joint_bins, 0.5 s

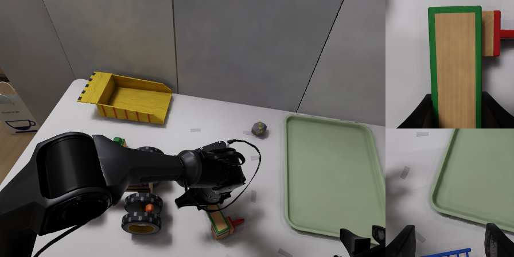R joints 21 35 -27 -5 39 5, 196 -243 215, 68 22 -70, 31 -95 0, 51. L joints -53 121 -80 19 54 -101, 285 28 43, 20 15 -97, 60 -80 -1, 31. Camera -20 -9 693, 61 14 -78, 22 -97 0

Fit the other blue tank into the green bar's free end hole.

128 128 128 128 128 128 130 129 126 128 126 129 129 130
